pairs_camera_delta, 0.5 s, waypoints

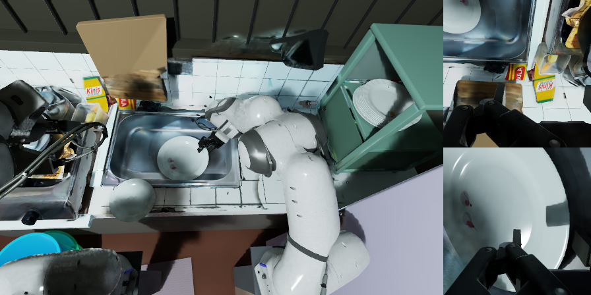R -89 15 1149, -59 57 57, 72 5 70, 63. L -432 -51 601, -12 -4 99, -99 1 -12, 88. Camera 1054, 9 -48 -87

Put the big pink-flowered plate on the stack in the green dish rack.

R: position x=-8 y=+4 z=+13 rotation rx=+0.7 ry=-1.3 rz=+0.1 grip=+1 | L: grip=+1
